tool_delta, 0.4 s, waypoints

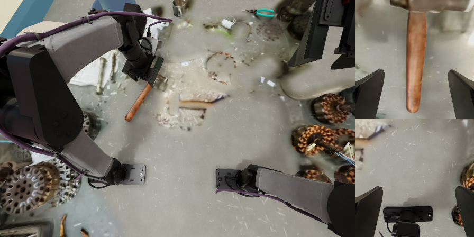R 290 253 203, 3 90 44, 100 1 -8, 87. L -144 490 308, 10 98 16, 91 -2 -42, 76. Camera 556, -2 96 29, 100 2 0

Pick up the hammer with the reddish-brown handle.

L499499548501500504499
